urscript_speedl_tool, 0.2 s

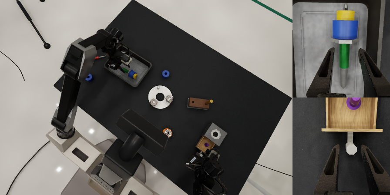R 280 816 -127, 30 86 41, 80 0 -60, 32. L -113 785 346, 44 85 -29, -57 1 -82, 33. Camera 855, 0 98 22, 100 0 0

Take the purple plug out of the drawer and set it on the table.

speedl(in_tool([0.016, 0.004, -0.006, -0.02, 0.06, 0.02]), a=5) # right
rq_move(168) # right
speedl(in_tool([0.000, 0.000, 0.000, 0.00, 0.00, 0.00]), a=5) # left
rq_move(167) # left
